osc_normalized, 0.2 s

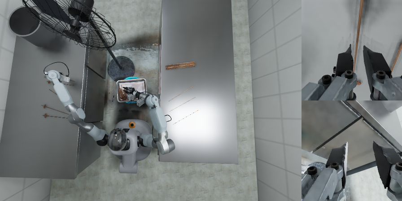R 463 -8 955, 38 85 -36, 69 0 72, 29. L 581 630 826, 21 40 -89, -97 22 -13, 13. Camera 238 -254 2109, 11 1 -99, 3 -100 0

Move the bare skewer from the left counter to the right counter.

[0.000, 0.000, 0.000, 0.000, 0.000, 0.000, 0.36, -0.117, -0.049, 0.091, -0.009, 0.005, -0.014, 0.61]
